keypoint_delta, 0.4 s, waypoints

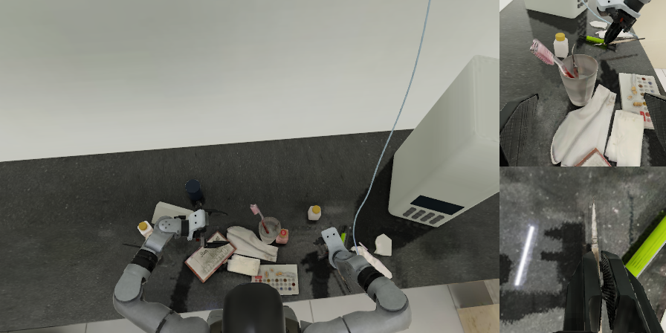R 268 1041 248, -5 90 43, 93 -11 34, 4. L -67 899 281, 94 31 10, 12 -2 -99, 82. Camera 1084, 1 88 48, 100 -1 0

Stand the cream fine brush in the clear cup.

R521431486432452543424466537 L500500500501500496500500504
